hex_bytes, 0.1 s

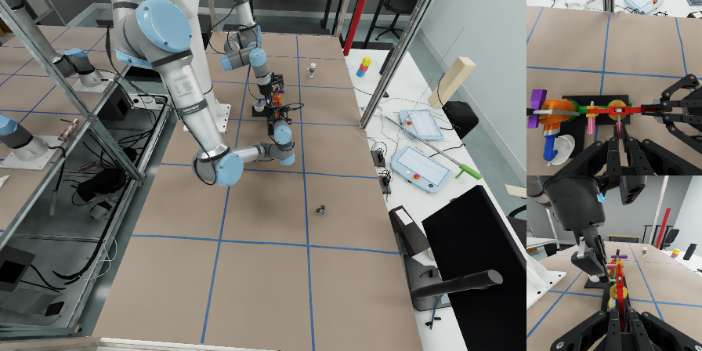R 99 863 978, 1 46 89, 100 -3 0, 12. L 59 843 1041, 26 97 1, 1 0 -100, 11. Camera 1009, 1 83 56, 100 -1 0

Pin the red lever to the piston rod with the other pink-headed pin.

800800800800800800FFE80D7FC803800800800FFF
